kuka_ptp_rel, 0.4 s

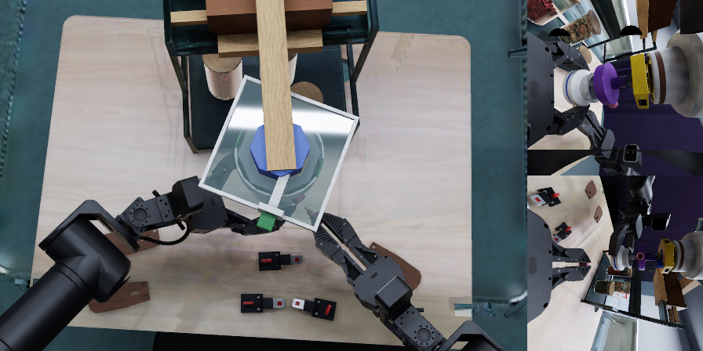R joints 16 -35 43 -91 -13 -22 -2, 317 -36 91, 70 66 -29, 69 -73 1, 8. L joints -4 43 -40 -92 20 -14 -29, 373 29 155, 39 -88 -29, -92 -37 -10, 84. Camera 167 53 1206, 20 1 -98, 6 -100 0

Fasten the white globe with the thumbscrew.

R: PTP_REL {A1 -0.05, A2 0.19, A3 0.48, A4 -0.37, A5 0.42, A6 0.46, A7 -0.14}
R: GRIP(0.0)
L: GRIP(70.0)
